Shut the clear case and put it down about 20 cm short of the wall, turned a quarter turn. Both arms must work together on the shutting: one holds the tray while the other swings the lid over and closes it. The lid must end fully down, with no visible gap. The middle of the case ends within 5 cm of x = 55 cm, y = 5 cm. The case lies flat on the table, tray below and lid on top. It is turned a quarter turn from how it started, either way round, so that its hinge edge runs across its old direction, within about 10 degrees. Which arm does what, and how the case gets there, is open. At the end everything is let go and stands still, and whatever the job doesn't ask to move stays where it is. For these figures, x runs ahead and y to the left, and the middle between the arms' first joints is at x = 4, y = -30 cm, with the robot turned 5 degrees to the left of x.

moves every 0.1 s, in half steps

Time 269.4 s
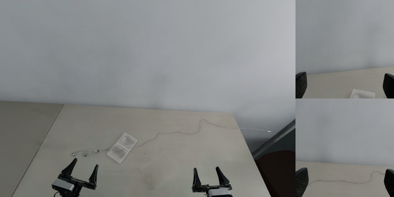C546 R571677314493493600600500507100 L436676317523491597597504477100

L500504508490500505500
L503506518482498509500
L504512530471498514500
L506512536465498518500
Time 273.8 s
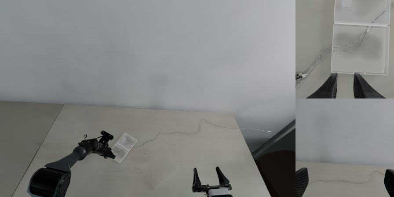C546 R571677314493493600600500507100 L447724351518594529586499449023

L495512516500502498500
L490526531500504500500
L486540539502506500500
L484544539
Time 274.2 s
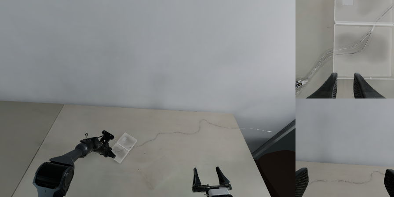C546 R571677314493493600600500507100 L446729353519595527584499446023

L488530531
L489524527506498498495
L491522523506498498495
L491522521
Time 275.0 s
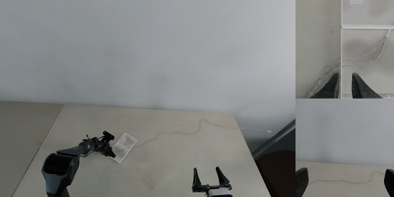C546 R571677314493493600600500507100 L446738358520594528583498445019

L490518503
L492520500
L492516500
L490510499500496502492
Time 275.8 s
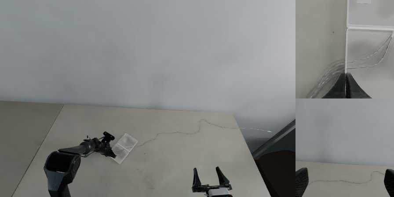C546 R571677314493493600600500507100 L445740359520594529584499445002

L492504496
L494504498
L494504496
L494502496
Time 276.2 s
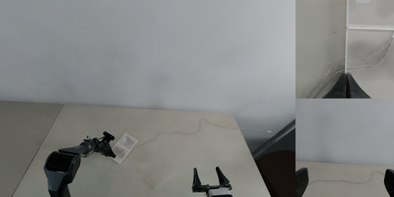C546 R571677314493493600600500507100 L445740359520594529584499445002

L496502496
L496504496
L498504496
L498502496
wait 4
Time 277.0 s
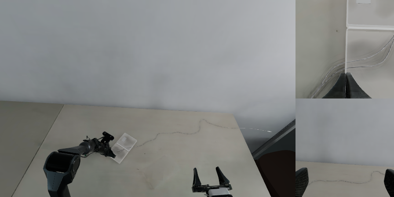C546 R571677314493493600600500507100 L444740359519594530584499447002

hold
L502492498
L502482498
L502462498
L504444502
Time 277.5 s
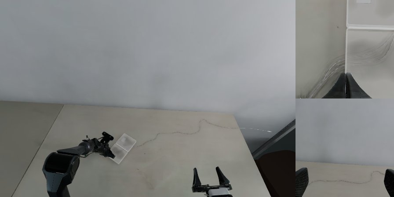C546 R571677314493493600600500507100 L443739357518594528584500446002

L508448506
L509460514506500496499
L511470519508498496499
L511472521508498496499
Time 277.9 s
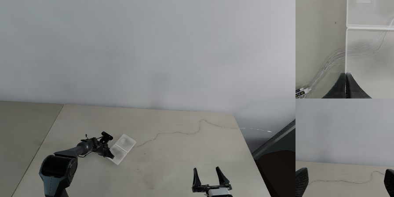C546 R571677314493493600600500507100 L443736356518595526584499445002

L511474521508498496499
L511474521508498496499
L511478517506498496499
L509484512
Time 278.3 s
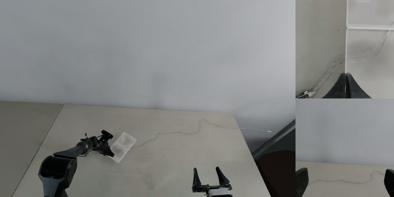C546 R571677314493493600600500507100 L444734358519594529584500446002

L506492506
L502498502
hold
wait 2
R498494506499500490500 L518494499500508500499
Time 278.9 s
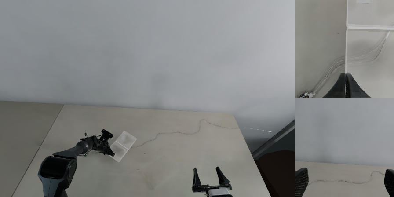C546 R571677314493493600600500507100 L444733358520594529584499446002

R497488514501500482500 L536486498500514500499
R491486527498498468500 L556482495500526500499
R488478533500496460500 L564480492500536502499
R480482541497492454483 L566484492500546502499
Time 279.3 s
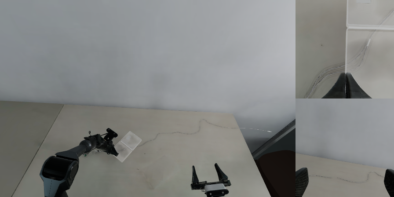C546 R570678317492497600599489508100 L451731359523593527579498439002

R477492545495488454483 L564486492500550504499
R471508550490482457470 L562490491500552504499
R469520550486478461478 L561496489500550502499
R467536548482474467468 L559500489498550502499
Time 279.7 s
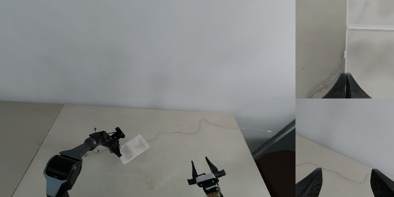C546 R565681325484509598592464519059 L462727358530593521558500418002

R465548546478470473478 L561500489498550502499
R460560538475466479470 L563500488498550502499
R460566532473466483480 L563502488498550500499
R463570524469468492477 L563502488498550500499
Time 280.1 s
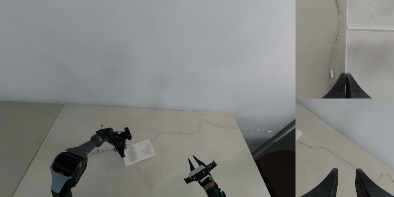C546 R559692331469527591581458540021 L472726358534593512534500406002

R467574518470468494486 L565502486496550500499
R468576510468468500489 L569502486496550502499
R468576504468468504495 L571504484496550502499
R468574494468468508493 L571504484498548502499
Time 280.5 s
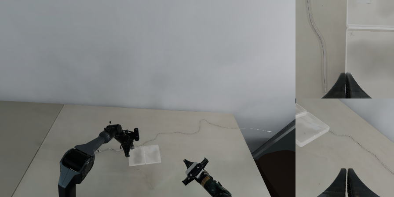C546 R554705332454545577572468561002 L484724357537593503509499400002

R469570488471470512500 L567506486498546504499
R479546491480478509500 L543508488498532504499
R481536489483482511500 L539510488498526504499
R483532489483484511500 L537510490498522504499
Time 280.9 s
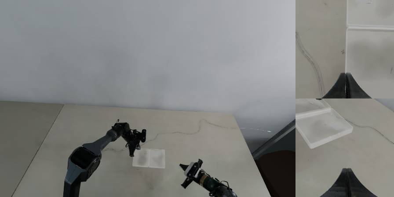C546 R550715329443552563565482574000 L493724357537593496493499400002

R485530489484484509500 L536510492498520504499
R487526489486486509500 L532510490498516504499
R489522489489488511500 L526512491498512504499
R489518491489490511500 L522512493500508504499
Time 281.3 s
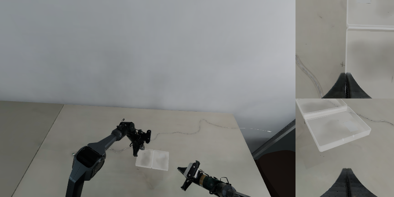C546 R548720327436554554560492579000 L499724356537593494486499401002

R492514492492492508500 L518512493500506504499
R492512494492492506500 L510510493
R494512494492494506500 L502510496
R494512492492494508500 L498510496
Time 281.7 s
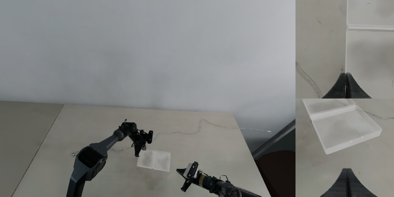C546 R547722325433555550558497581000 L501724356537593494484500401002

R494510492492494508500 L498510496
R496504496496496506500 L498510496
L496510496
L498510496
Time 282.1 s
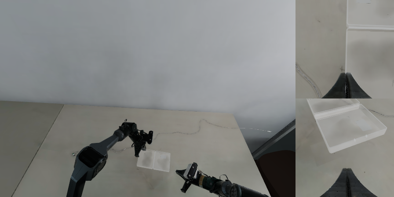C546 R546723324431555547556500583000 L501725356536593493484499401002

L498506498
L500504498
hold
hold
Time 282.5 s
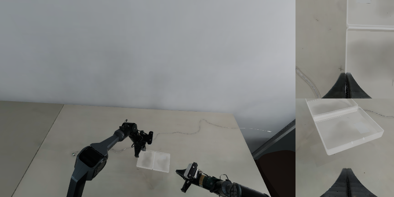C546 R546723325430554547556501583000 L501725355535593493484499401002

hold
hold
hold
R494528506
R489556511
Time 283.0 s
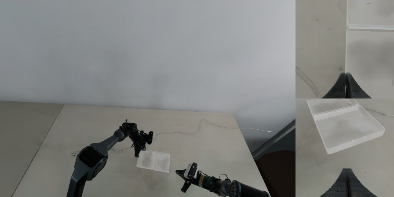C546 R546725325430554546556503583000 L501725355535593493484499401002

R473566524
R456562533
R465538526
R459520526
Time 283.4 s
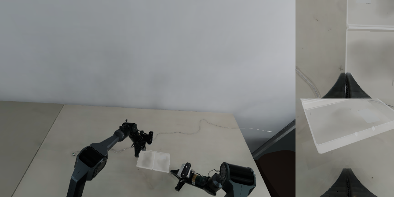C546 R541734328430554546556503583000 L501725355535593493484499401002

R449512523
R457498516 L500502500
R478484509 L500504500
R498464502 L500512500
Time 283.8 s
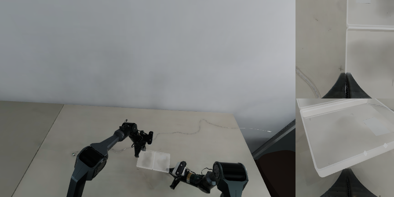C546 R535734331430554546556502583000 L501725355535593493484499401002

R508450500 L500518500
R504446498 L500526500
R498448498 L500534498
R486452503 L500540500
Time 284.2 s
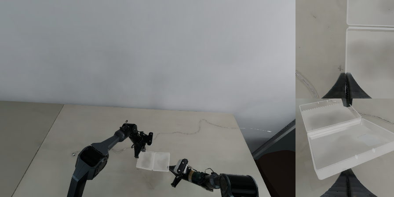C546 R535726331430553547556502583000 L500729355534594492483498401002

R476456503 L502542500
R464466504 L502542498
R458472506 L504540498
R452478509 L504536498
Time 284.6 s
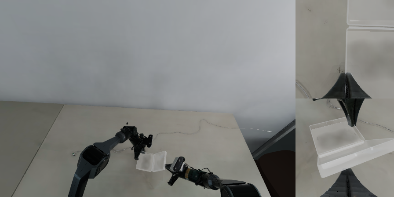C546 R530721331429554545555502584000 L500734355534594492483498402002

R451480515 L504532500
R445482517 L504526500
R441484517 L504522500
R439490515 L504518498
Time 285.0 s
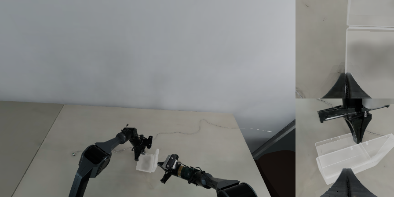C546 R519719333429554546555501584000 L500738355534594492483498402002

R439498515 L502516498
R443508513 L502512496
R447514513 L502510498
R461514510 L502508498500498498514
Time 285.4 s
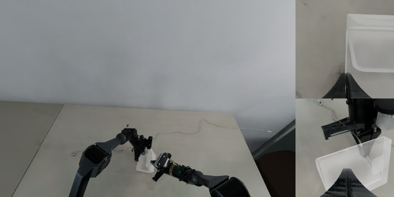C546 R510720335430554546556501583000 L500739355534594492483498402003

R474512507 L502506498500500498514
R484510505 L496496498500500498510
R488508503 L488486499
R490506501 L478478499
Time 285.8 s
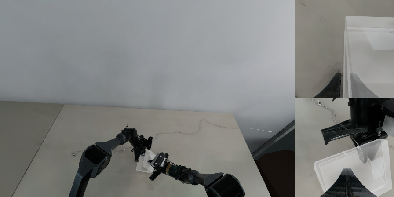C546 R507721336430554547556501583000 L500739355534594492482498402015

R492506500 L472470502
R494506500 L458474498
R494506500 L446482493
R494506500 L443496489
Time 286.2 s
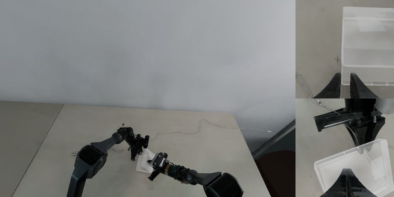C546 R506722337430554547556501583000 L494736354535594493482499402015

R494506500 L447508489
R492506500 L463518490
R492506500 L478526493
R490506501 L496522498
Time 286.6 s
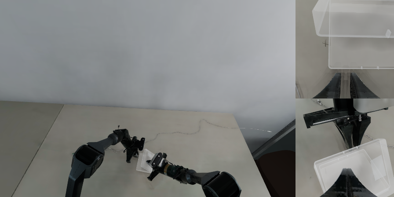C546 R505723337430555547556501583000 L489738352534593491481497402015

R488508501 L506518498
R484512501 L512512497
R480516501 L514510495
R476520503 L512508495
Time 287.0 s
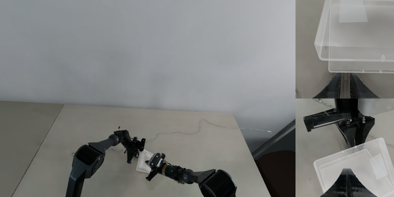C546 R503725337431556546556501583000 L490740352535593492481499402015

R472522504 L510506497
R472524504 L506504500
R476522503 L506502502
R482516503 L506502502
